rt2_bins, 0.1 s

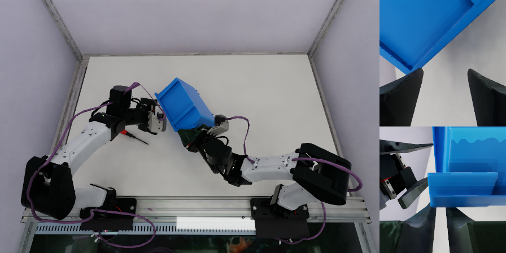R 230 33 169, 86 51 -11, 21 -54 -82, 11. L 320 132 141, 41 -73 -54, -73 9 -68, 56. Camera -177 -11 942, 48 2 -88, 1 -100 -2

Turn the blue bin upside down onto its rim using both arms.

0 128 132 117 108 120 125 255 125 131 123 129 143 144 90
